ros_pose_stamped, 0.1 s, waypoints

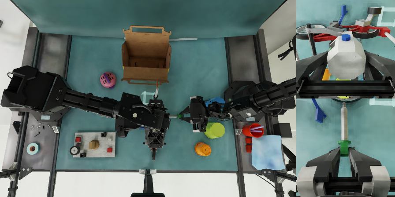R -73 -161 46, -2 66 -75, 100 2 0, 11. L -121 -27 186, 0 -1 -100, 100 -2 0, 58. Camera -152 -1 784, 21 0 -98, 0 -100 0
right_pose: {position: {x: -0.0731, y: -0.1611, z: 0.0465}, orientation: {x: -0.654, y: -0.670, z: -0.246, w: 0.251}}
right_gripper: {position: 0.0114}
left_pose: {position: {x: -0.1208, y: -0.0272, z: 0.1864}, orientation: {x: 0.714, y: 0.700, z: -0.005, w: 0.004}}
left_gripper: {position: 0.0579}

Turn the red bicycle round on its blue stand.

right_pose: {position: {x: -0.0680, y: -0.1612, z: 0.0470}, orientation: {x: -0.655, y: -0.663, z: -0.256, w: 0.255}}
right_gripper: {position: 0.0000}
left_pose: {position: {x: -0.1228, y: -0.0224, z: 0.1780}, orientation: {x: 0.712, y: 0.702, z: -0.002, w: 0.001}}
left_gripper: {position: 0.0167}
